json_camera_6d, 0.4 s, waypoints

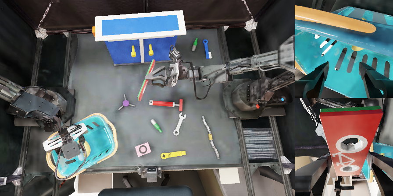R 3 -71 632, -100 8 -2, 0 25 97, 49. L -301 213 676, 3 76 65, 79 -41 45, 52. Camera 814, -1 -25 -97
{"right": {"position": [0.003, -0.071, 0.632], "rotation": [-0.081, -0.964, 0.253, 0.003, 0.254, 0.967], "gripper": 0.049}, "left": {"position": [-0.301, 0.213, 0.676], "rotation": [-0.611, -0.499, 0.615, 0.792, -0.411, 0.452], "gripper": 0.052}}

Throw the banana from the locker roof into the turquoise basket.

{"right": {"position": [0.003, -0.071, 0.632], "rotation": [-0.082, -0.964, 0.252, 0.003, 0.253, 0.967], "gripper": 0.038}, "left": {"position": [-0.300, 0.196, 0.617], "rotation": [-0.607, -0.498, 0.619, 0.794, -0.416, 0.444], "gripper": 0.053}}
